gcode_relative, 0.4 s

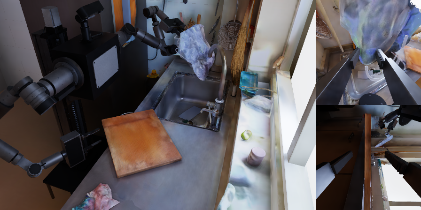R 112 -189 13, 44 90 -1, 1 1 100, 70. L 353 514 303, 81 -43 -39, -43 -90 11, 30. Camera 701 -946 822, -28 78 -56, 94 34 0

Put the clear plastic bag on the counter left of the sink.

T1 G91 G1 X0.0 Y0.0 Z0.0 A0.0 B0.0 C0.0 S70.2
T2 G91 G1 X11.2 Y66.7 Z-16.7 A-1.2 B-9.8 C14.5 S19.7
